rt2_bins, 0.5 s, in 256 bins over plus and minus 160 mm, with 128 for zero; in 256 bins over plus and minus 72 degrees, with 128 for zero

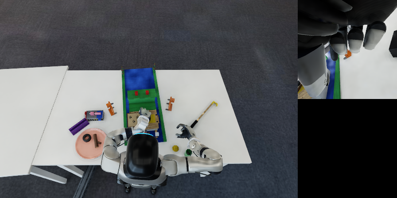R 242 -198 95, 10 70 -70, -99 15 1, 35, tips -14 -74 126, -14 -121 125, -1 -83 78, 13 -85 73, 29 -88 66. L 323 6 63, -3 0 -100, 97 -23 -3, 0, tips 23 85 127, 20 97 126, 19 80 82, 32 83 74, 44 86 63. Camera -161 -29 1119, 51 1 -86, 5 -100 2

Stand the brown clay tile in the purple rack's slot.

0 128 128 128 128 128 128 140 128 128 128 128 128 128 128 128 128 128 128 128 128 128 128 129 123 120 128 128 128 255 128 128 128 128 128 128 128 128 128 128 128 128 128 128 128
